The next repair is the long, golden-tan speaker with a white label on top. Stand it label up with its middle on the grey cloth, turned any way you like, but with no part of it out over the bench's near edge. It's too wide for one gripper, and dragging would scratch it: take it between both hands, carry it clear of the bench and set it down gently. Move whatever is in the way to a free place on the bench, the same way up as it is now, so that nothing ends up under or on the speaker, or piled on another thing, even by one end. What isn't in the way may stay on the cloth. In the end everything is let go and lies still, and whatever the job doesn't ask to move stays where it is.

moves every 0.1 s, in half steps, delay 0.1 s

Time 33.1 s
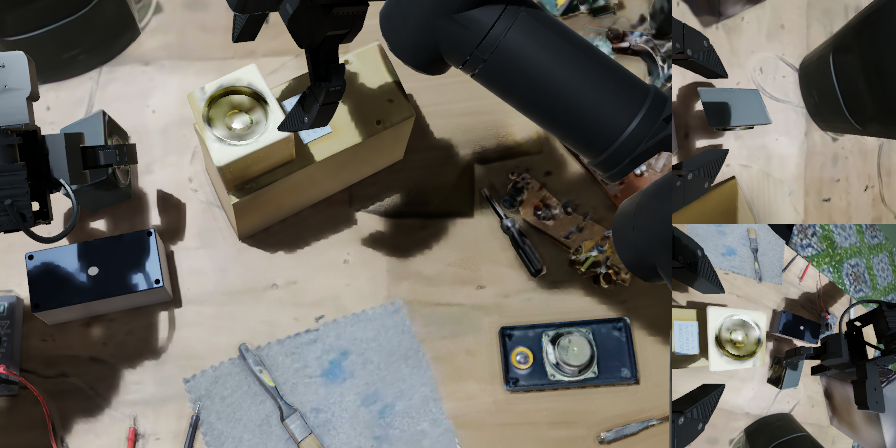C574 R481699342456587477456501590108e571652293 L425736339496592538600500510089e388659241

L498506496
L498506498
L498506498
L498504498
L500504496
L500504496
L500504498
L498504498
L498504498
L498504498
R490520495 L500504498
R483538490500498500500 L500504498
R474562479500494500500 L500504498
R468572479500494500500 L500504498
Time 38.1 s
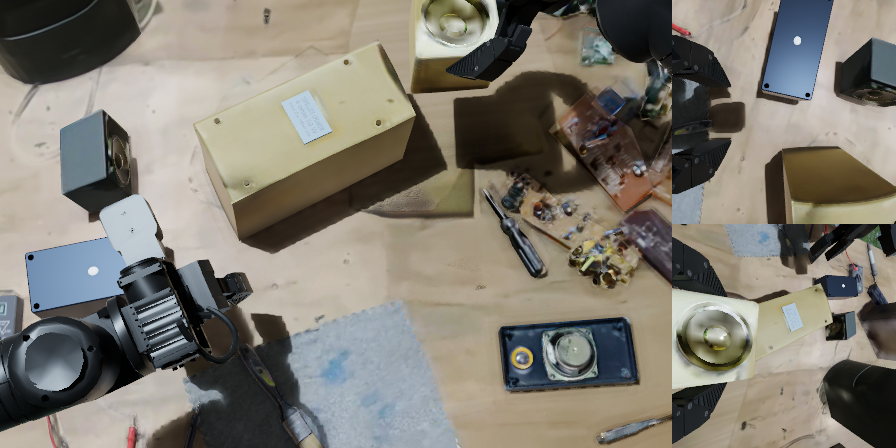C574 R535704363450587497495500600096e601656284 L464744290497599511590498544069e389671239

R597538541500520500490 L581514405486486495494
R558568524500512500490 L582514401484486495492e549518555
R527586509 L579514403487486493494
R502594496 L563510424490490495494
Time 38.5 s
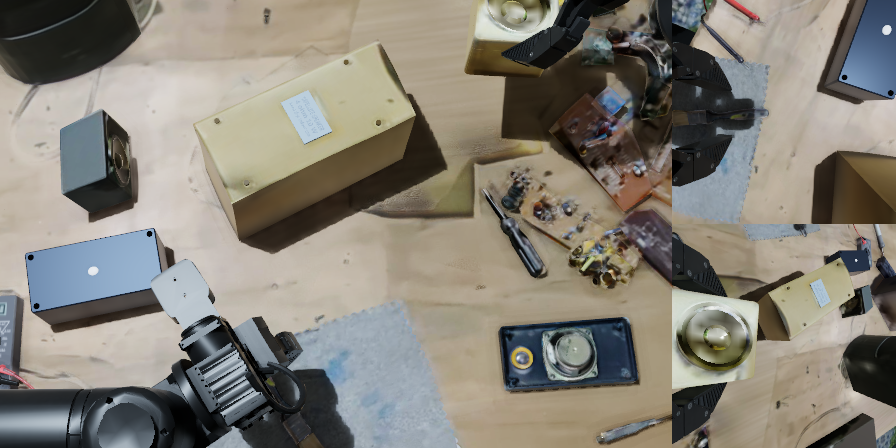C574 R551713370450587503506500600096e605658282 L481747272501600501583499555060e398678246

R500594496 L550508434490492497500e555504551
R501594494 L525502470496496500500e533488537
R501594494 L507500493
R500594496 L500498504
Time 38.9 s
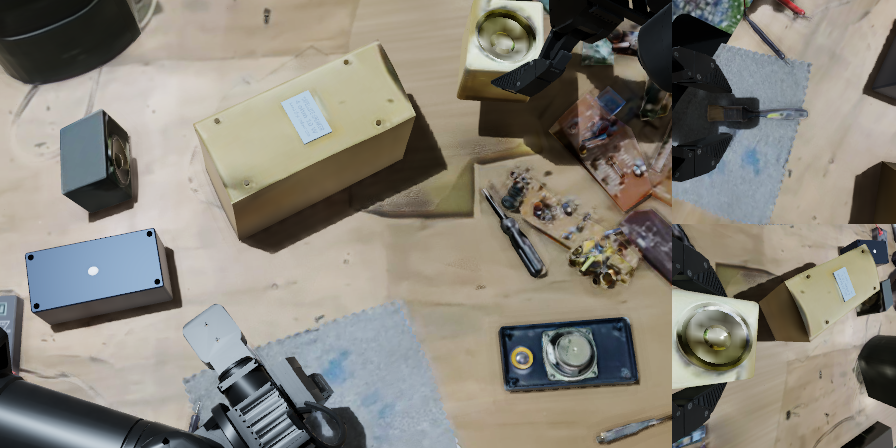C574 R551730370450586503506500600096e602665281 L489749261502600495581501559056e407679255

R500594496 Le504474516
R501592494 L504498502e506466523
R503592494 L501494508
R502568496e459532504 L500496504
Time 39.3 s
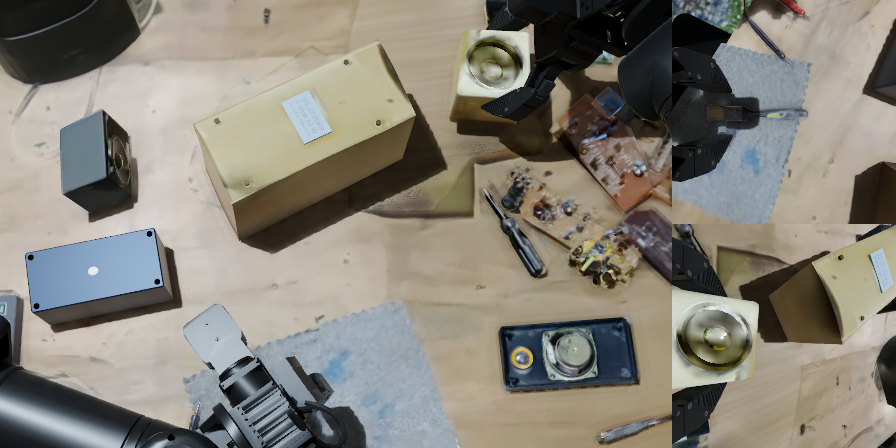C574 R551748370450586503506500600096e597671282 L489749261502600495581501559056e408675258

R502546496
R496518500498502502514 Le504466518
R498510498498502500513 Le508458523
R496508498500500498512 L499494508
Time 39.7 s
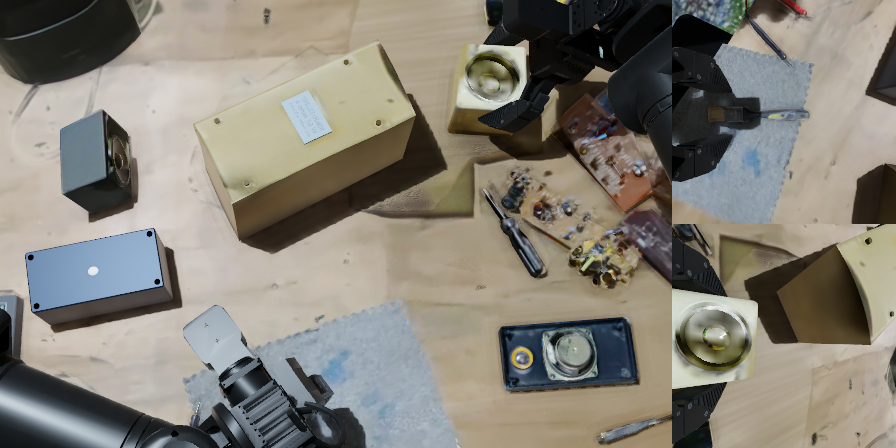C574 R551755370450587503506501600099e591675282 L489749261502600495580501559056e408672260

R500504498500500498507 L500498504
R513490495
R520476496 Le505478511
R530458497 Le505476511
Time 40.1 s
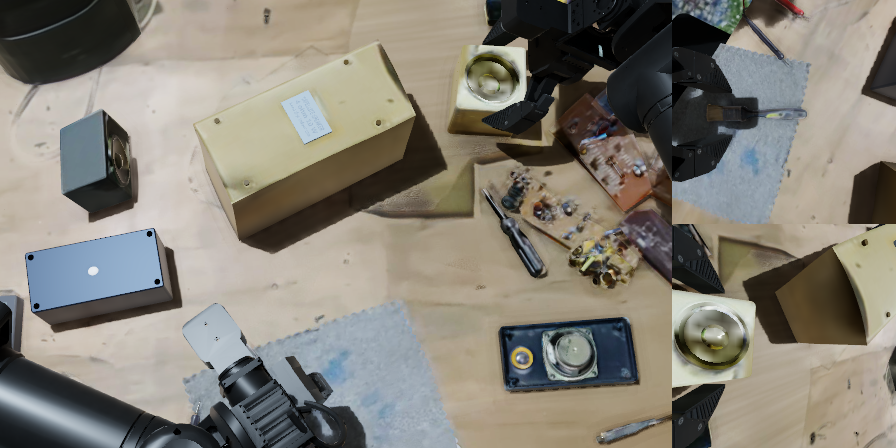C574 R551753370450587503506501600109e593674282 L489749261502600495580501559056e409669261

R534446497 L501494506
R532450499
R526460498
R512480497
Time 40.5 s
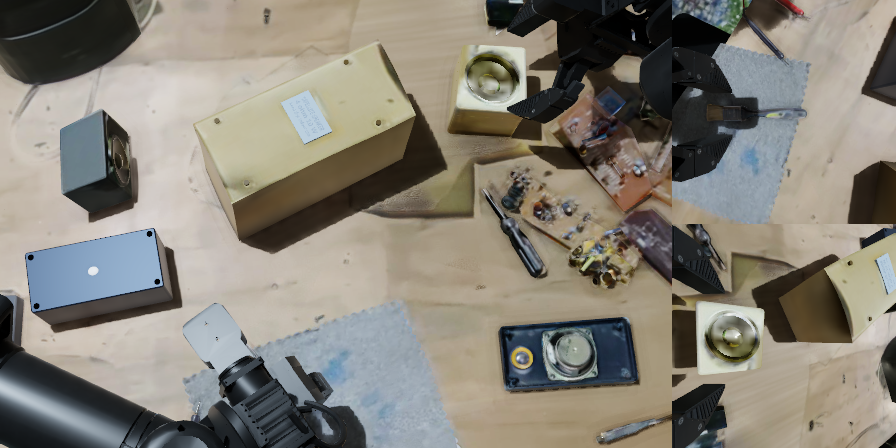C574 R558743370450587503506501600109e600671280 L489749261502600496581501559056e410667263

R506494499
R500504496
R502504498
R502506498
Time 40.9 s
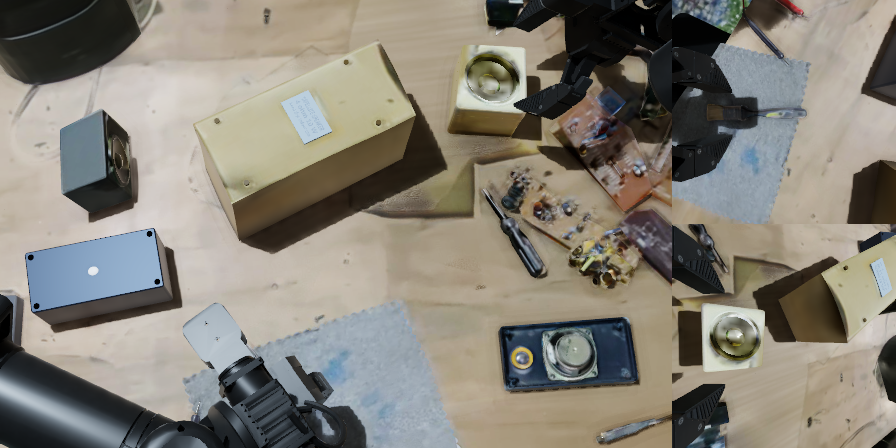C574 R559741370450587503506500600109e602670280 L489748261502600496581501559056e410667263

R502506498
R500504498
R500504496
R500504496
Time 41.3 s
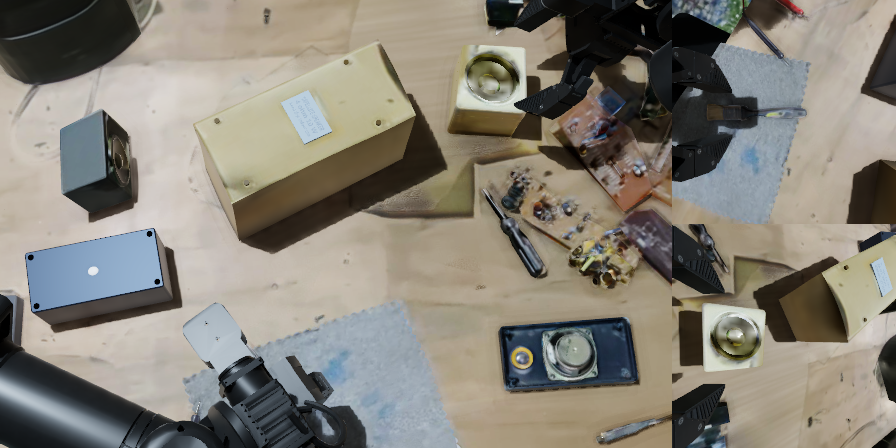C574 R559741370450587503506500600109e601670280 L489748261502600496581501559056e410667263

R500506498
R502506498
R502506498
R502506498
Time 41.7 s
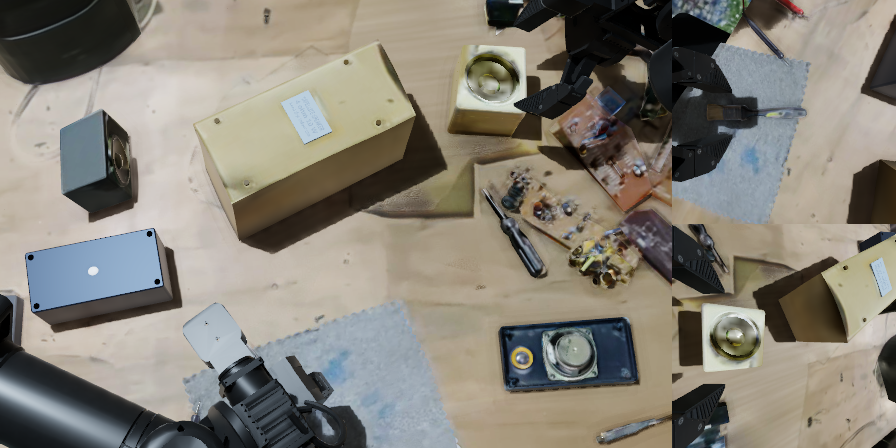C574 R559741370450587503506500600109e602670280 L489748261502600496581501559056e410667263

R500506496
R500504496
R500504498
R502506498
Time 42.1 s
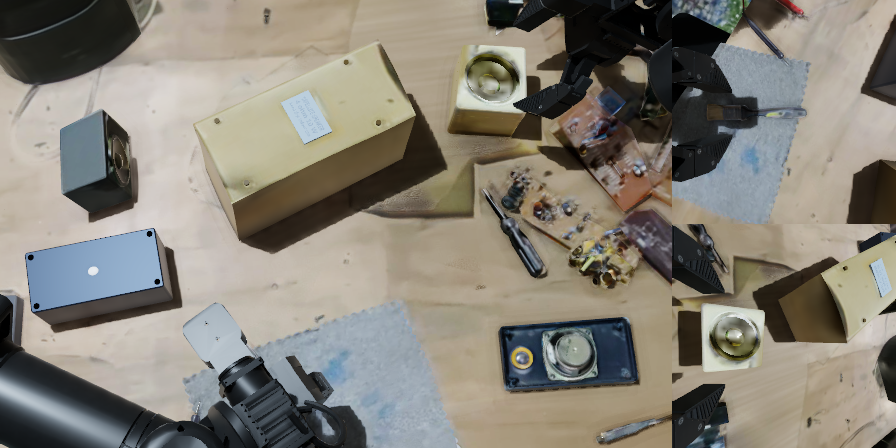C574 R558741370450587503506500600109e602670280 L489748261502600496581501559056e410667263

R502506498
R502506498
R500506496
R500504496
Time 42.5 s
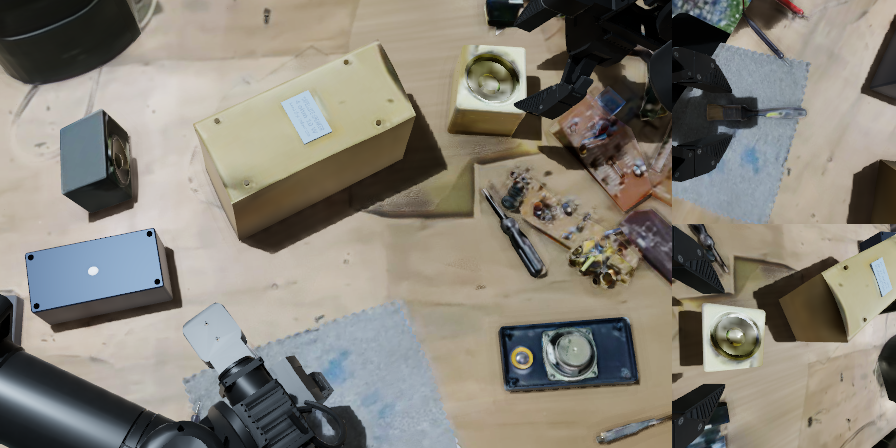C574 R559741370450587503506500600109e601670280 L489748261502600496581501559056e410667263

R500506498
R502506498
R502506498
R502506498
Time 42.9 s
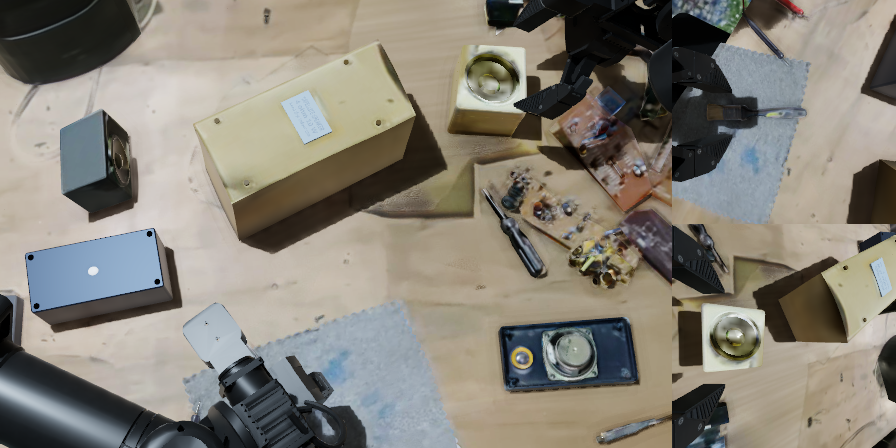C574 R559741370450587503506500600109e601670280 L489748261502600496581501559056e410667263

R502506498
R500504496
R500504496
R500506498
R502506498
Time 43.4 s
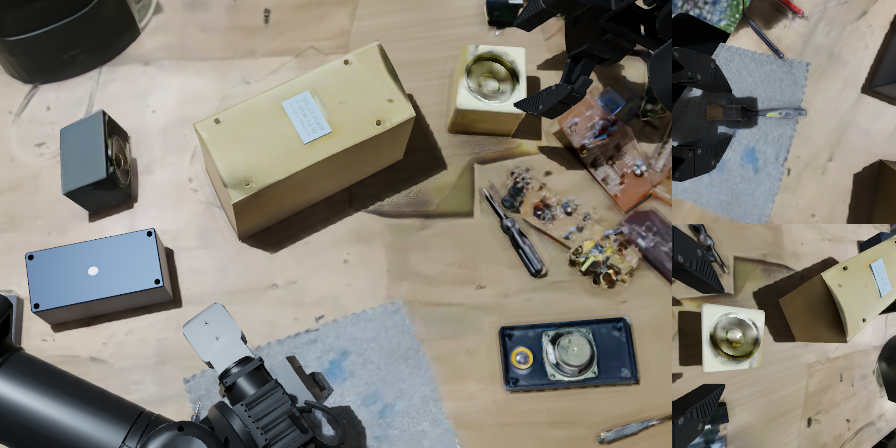C574 R558741370450587503506500600109e602670280 L489748261502600496581501559056e410667263

R502506498
R502506498
R500504498
R500504496
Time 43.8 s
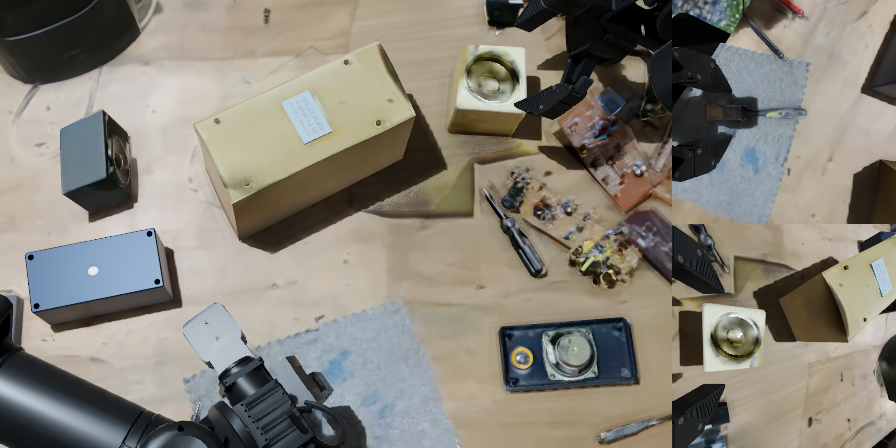C574 R559741370450587503506500600109e601670280 L489748261502600496581501559056e410667263

R500504496
R502506498
R502506498
R500506498
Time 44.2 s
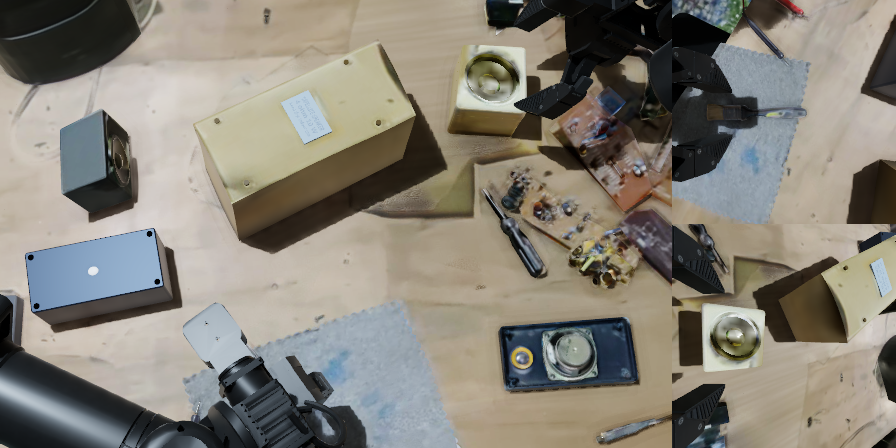C574 R559741370450587503506500600109e602670280 L489748261502600496581501559056e410667263

R500506498
R500506498
R502504496
R502504496
R502506498
R500506498
R500506498
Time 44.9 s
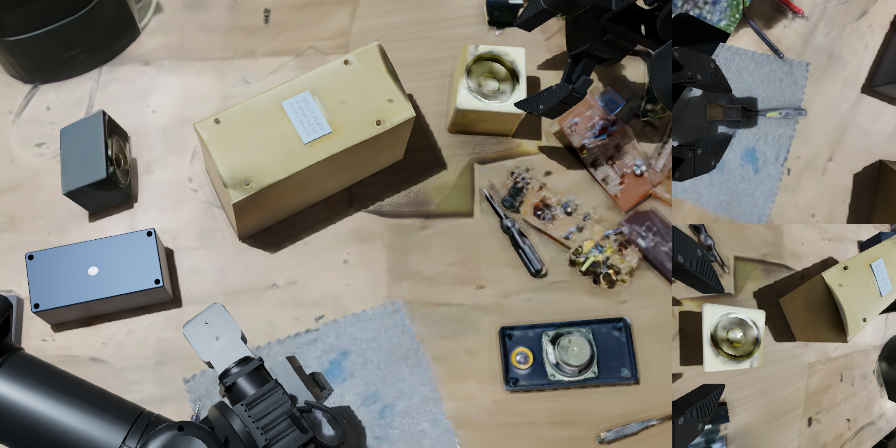C574 R559741370450587503506500600109e602670280 L489748261502600496581501559056e410667263

R500506498
R500506496
R502504496
R502504498
R502506498
R502506498
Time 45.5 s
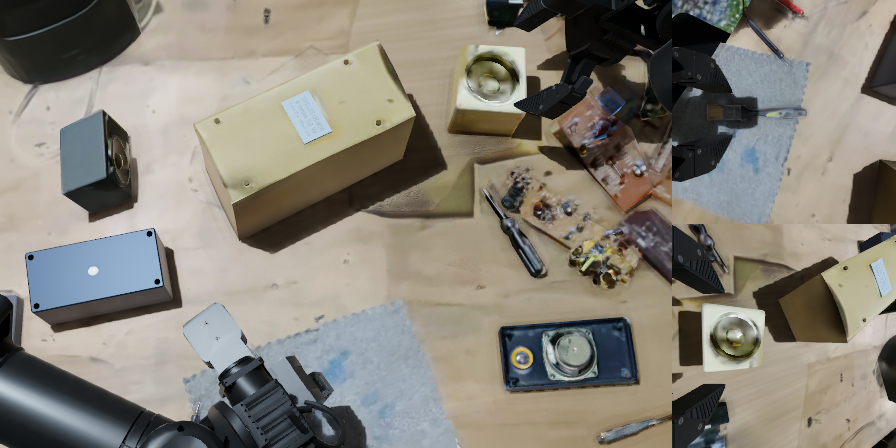C574 R559741370450587503506500600109e602670280 L489748261502600496581501559056e410667263

R500506498
R500506498
R500504496 L500518498
R502504496 L503534494
R502506498 L499554486
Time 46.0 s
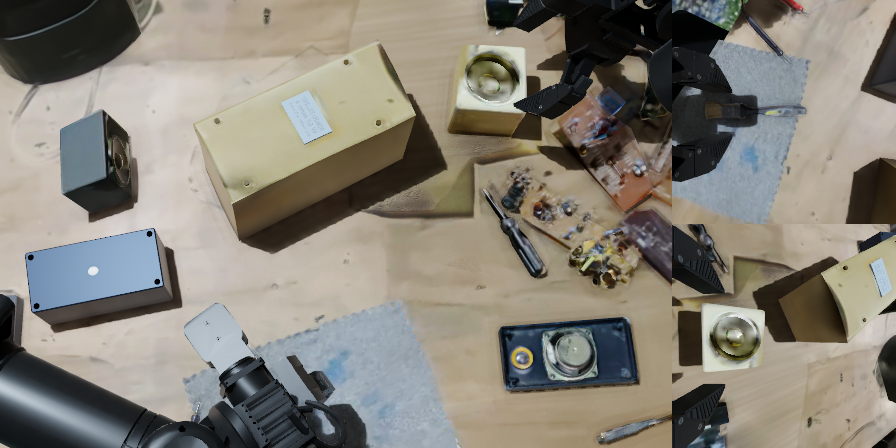C574 R559741370450587503506500600109e601670280 L490750262503600497581500559056e410668263

R502506498 L499566486
R500506498 L497556488
R500506498 L497538490
R500506496 L498524496500500500460
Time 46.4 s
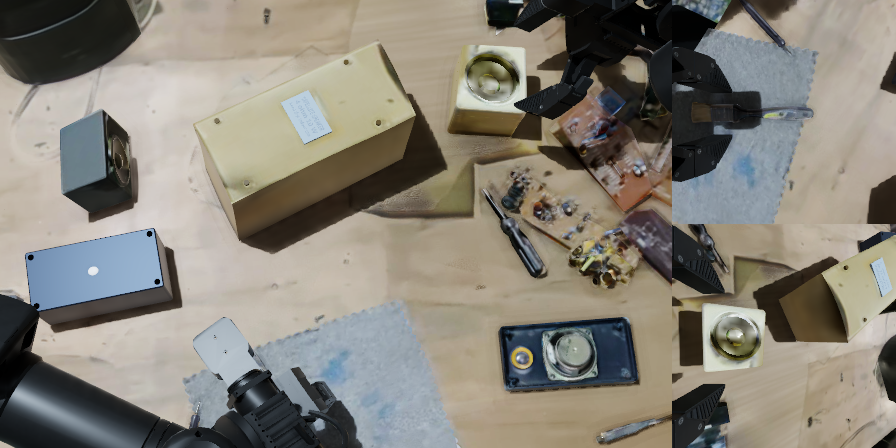C574 R559741370450587503506500600109e602670280 L490760260503600496581500559056e412673262

R502504496 L498518496498500500460
R502504498 L498510498498500500460
R502506498 L498504500500500500471
R500506498 L498502500500500500474
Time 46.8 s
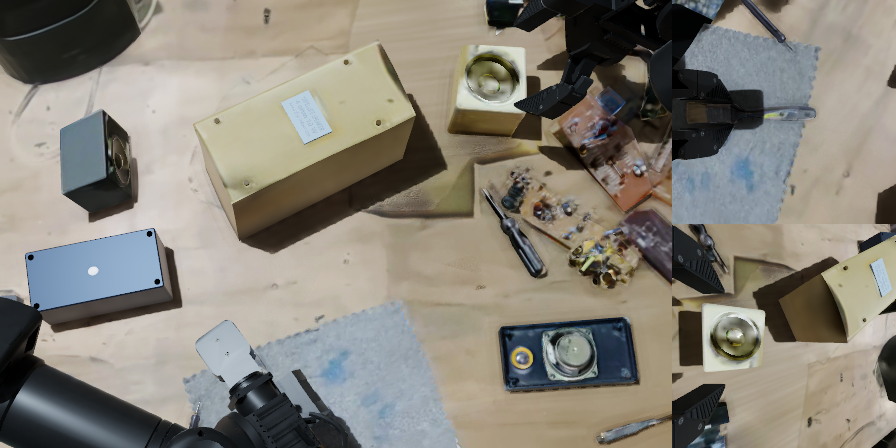C574 R559741370450587503506500600109e602670280 L490763259503600496581500559027e412674262

R500506498 L498500500500498500474
R500506498 L498478500500498500474
R502504498 L498458498
R500504496 L500448502
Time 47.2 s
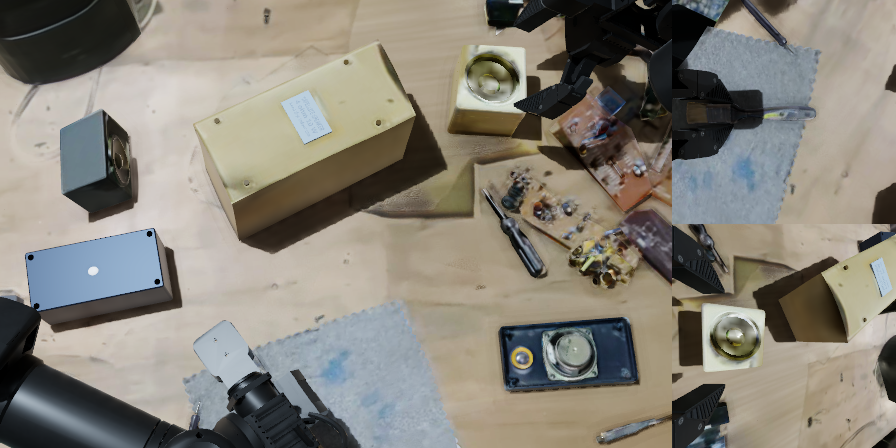C574 R559741370450587503506500600109e601670280 L490760259503600496580500559027e412673262

R500504496 L498446502
R502506498 L500468502
R502506498 L500490502
R502506498
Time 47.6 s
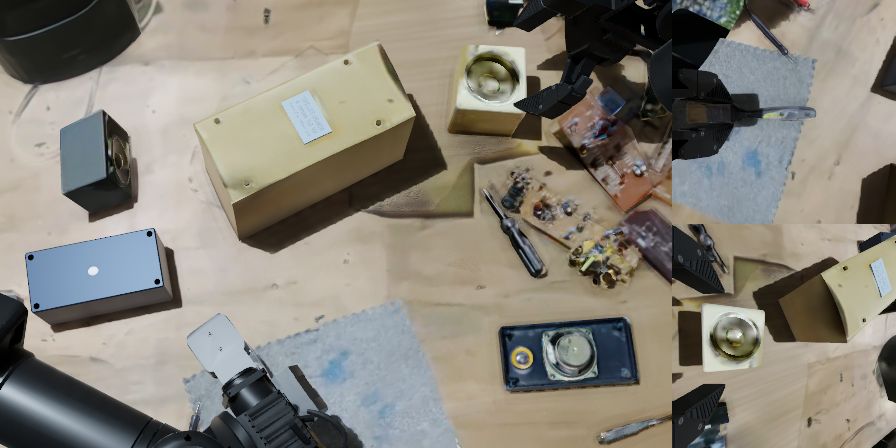C574 R559741370450587503506500600109e602670280 L490752260503600496580499559027e411669263

R500506498
R500506498
R500506498
R502506498
R502504498
R502504498
R500504498
R500504498
R500504498
R500504498
R500504498
R500502498
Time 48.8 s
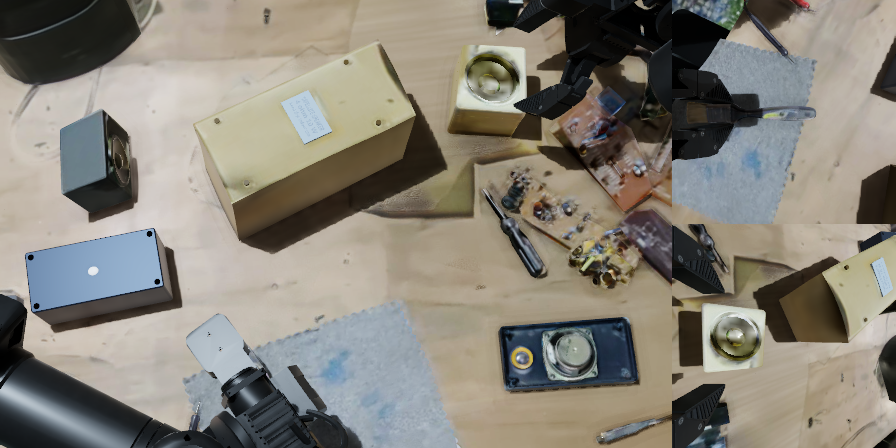C574 R559741370450587503506501600109e601670280 L490752259503600496580500559027e411669263

hold
hold
hold
L482500504500514502490
L463500509500528502490
